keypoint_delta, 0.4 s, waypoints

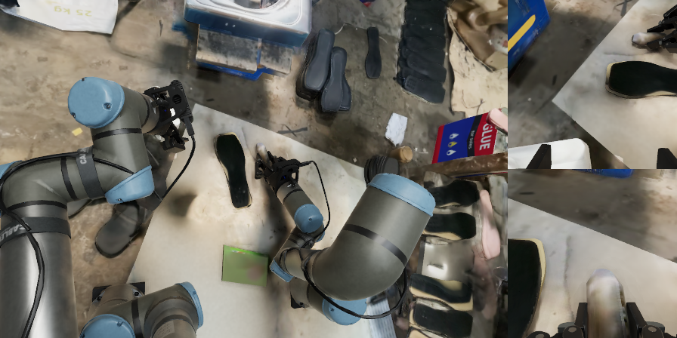R 342 934 175, -18 67 72, 97 0 25, 36. L 40 732 209, 47 87 17, 34 0 -94, 88. Camera 955, 31 94 13, 95 -31 0

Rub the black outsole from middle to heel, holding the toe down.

R500501500480500495520500505 L500500500500500500500500500
